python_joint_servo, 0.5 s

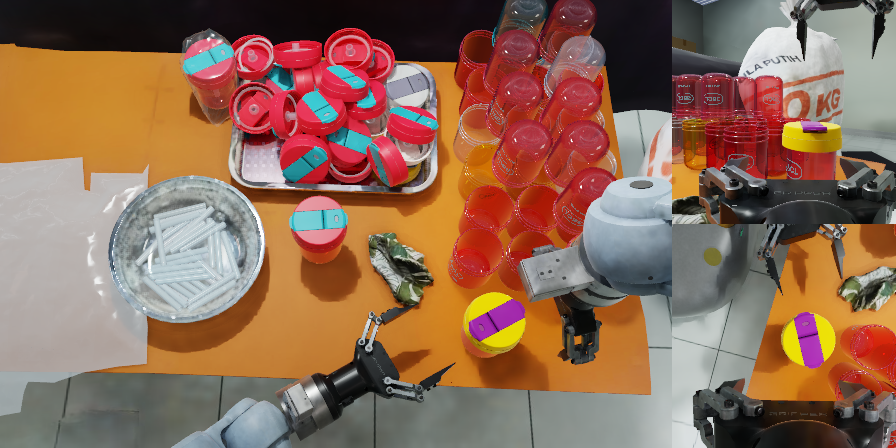R joints -114 -35 57 119 29 -30 -42, 334 -270 214, 0 0 -100, 98 22 0, 100. L joints 55 -70 25 -70 -16 -35 13, 344 -146 89, 48 -88 0, -88 -48 0, 98. Camera 115 2 1086, 37 0 -93, -1 -100 0
right.servo_j([-1.987, -0.611, 0.988, 2.084, 0.512, -0.531, -0.725])
right.gripper.move(0.100)
left.servo_j([0.966, -1.213, 0.444, -1.224, -0.280, -0.615, 0.233])
left.gripper.move(0.098)

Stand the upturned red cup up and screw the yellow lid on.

finish()
